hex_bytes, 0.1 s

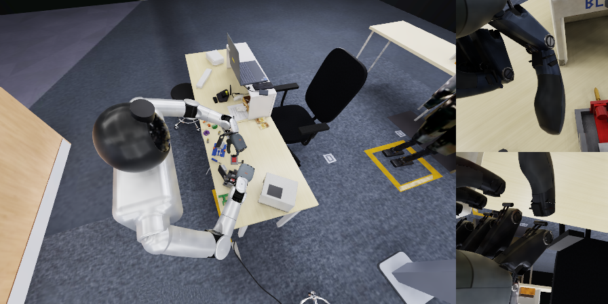R 60 934 474, -9 95 29, 35 -24 91, 13, tips 22 91 50, 6 134 127, -22 87 78, -43 102 82, -63 120 75. L 20 908 592, -29 91 -28, -68 1 73, 23, tips 20 -60 63, 14 -133 135, -18 -101 59, -38 -117 63, -56 -130 67. Camera 1081, 0 83 56, 100 0 0

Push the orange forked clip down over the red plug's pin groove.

7C881B8208427E47FCFFF8008008008008008008008008008008008008008008007E58127F17EB7B8823B50800800800800800800800800800800800800800800800
